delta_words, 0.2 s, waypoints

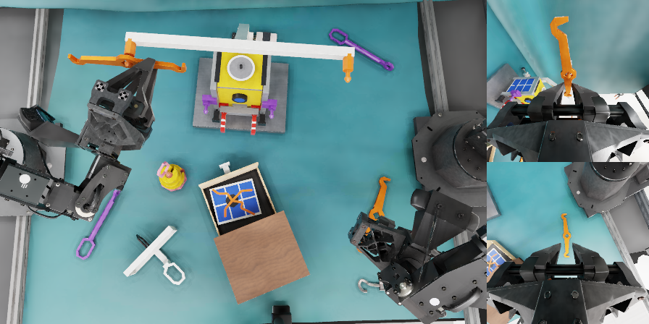R 267 660 13, 22 86 46, 90 0 -44, 26. L -137 494 234, 34 3 94, 7 -100 1, 15. Camera 778, 0 98 20, 100 0 0

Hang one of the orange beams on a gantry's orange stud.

R right 0 tipaway 0 open 1 L right 1 up 2 away 5 ccw 1 tipright 1 close 15
